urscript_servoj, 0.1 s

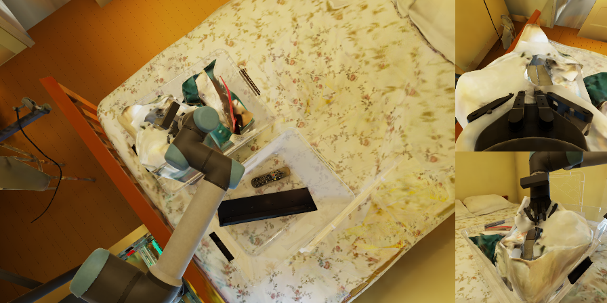R joints -153 -67 72 -82 -60 -97, 425 499 313, -41 35 -84, 83 53 -18, 14. Camera 474 206 1301, 8 11 -99, 81 -58 0
servoj([-2.6785, -1.1652, 1.2593, -1.4232, -1.0518, -1.6887])
rq_move(213)

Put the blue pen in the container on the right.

servoj([-2.6839, -1.1711, 1.2593, -1.4189, -1.0525, -1.6939])
rq_move(254)
